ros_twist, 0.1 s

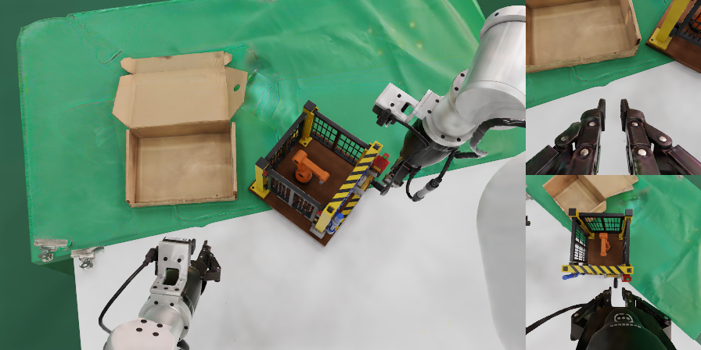R 390 -107 173, 1 5 -100, 69 -72 -3, 27. L 317 284 124, 55 -14 -82, -25 -97 0, 17. Camera 148 184 988, 33 -5 -94, -15 -99 0

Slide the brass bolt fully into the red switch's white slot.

right_twist: {linear: {x: -0.002, y: 0.003, z: -0.005}, angular: {x: 0.00, y: 0.00, z: 0.00}}
right_gripper: {position: 0.027}
left_twist: {linear: {x: 0.000, y: 0.000, z: 0.000}, angular: {x: 0.00, y: 0.00, z: 0.00}}
left_gripper: {position: 0.017}
